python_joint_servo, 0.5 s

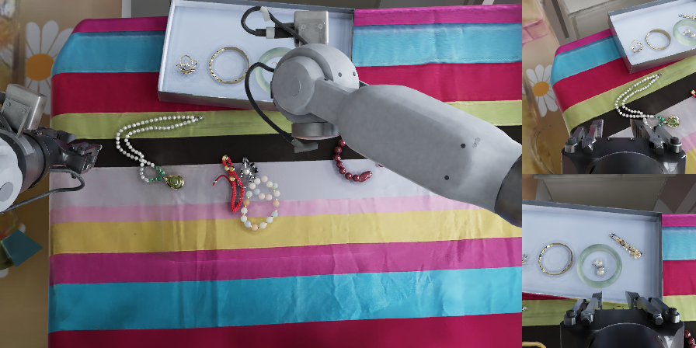R joints 28 70 -80 70 147 -26 52, 670 -66 65, 40 0 -92, -1 -100 0, 33. L joints -51 -38 106 -96 -111 29 -9, 585 246 102, 45 -21 -87, -43 -90 0, 39. Camera 170 13 1119, 33 -1 -94, -4 -100 0
right.servo_j([0.494, 1.222, -1.396, 1.222, 2.559, -0.447, 0.915])
right.gripper.move(0.033)
left.servo_j([-0.887, -0.658, 1.853, -1.675, -1.940, 0.506, -0.164])
left.gripper.move(0.039)

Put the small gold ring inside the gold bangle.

right.servo_j([0.500, 1.148, -1.407, 1.376, 2.547, -0.371, 0.947])
left.servo_j([-0.940, -0.691, 1.938, -1.678, -1.975, 0.461, -0.146])
left.gripper.move(0.040)
